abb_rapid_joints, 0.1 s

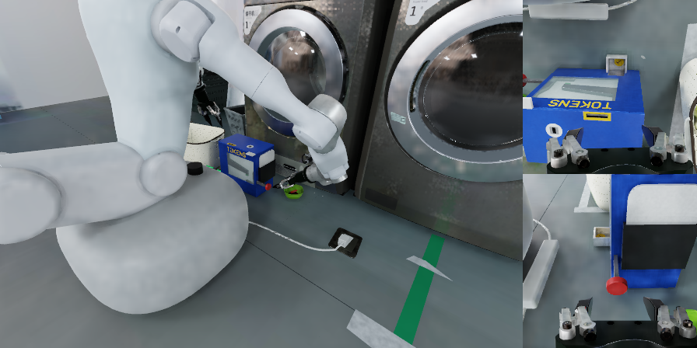R joints -24 44 -43 56 30 26 -56, 405 -170 129, -1 82 -57, 100 1 0, 63. L joints -8 -23 61 -134 46 -11 68, 352 162 350, 34 -12 -93, -2 99 -14, 72. Camera -395 -740 728, 67 56 -49, 64 -77 0
T_ROB_R: MoveAbsJ [-23.6,43.7,-43.2,55.8,30.4,26.3,-56.2], vmax, fine, tool0;
T_ROB_R: g_MoveTo 62.6;
T_ROB_L: MoveAbsJ [-7.8,-23.2,61.4,-134.2,45.6,-11.3,68.3], vmax, fine, tool0;
T_ROB_L: g_MoveTo 71.9;

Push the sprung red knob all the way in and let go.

T_ROB_R: MoveAbsJ [-22.7,39.1,-42.3,58.9,32.1,26.1,-58.8], vmax, fine, tool0;
T_ROB_R: g_MoveTo 96.6;
T_ROB_L: MoveAbsJ [-9.3,-21.6,60.2,-136.5,43.6,-12.1,69.1], vmax, fine, tool0;
T_ROB_L: g_MoveTo 96.6;
